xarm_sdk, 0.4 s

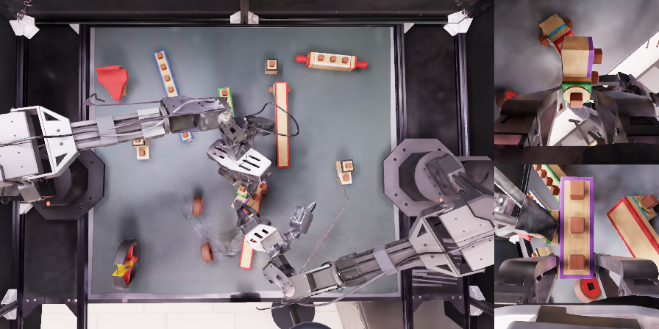R -65 6 108, 69 45 -56, -40 -41 -82, 31. L -26 -1 127, -66 -17 -73, -39 -75 53, 30. Camera 0 -1 846, 4 -1 -100, -1 -100 1
right.set_servo_cartesian([-64.7, 5.9, 107.5, -124.5, -6.1, -52.6])
right.set_gripper_position(490)
left.set_servo_cartesian([-26.2, -0.6, 127.2, 144.0, 25.5, -44.5])
left.set_gripper_position(481)

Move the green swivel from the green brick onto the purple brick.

right.set_servo_cartesian([-62.4, 11.0, 111.8, -123.4, -5.9, -51.7])
right.set_gripper_position(0)
left.set_servo_cartesian([-25.1, 1.5, 126.9, 145.0, 25.2, -43.6])
left.set_gripper_position(0)
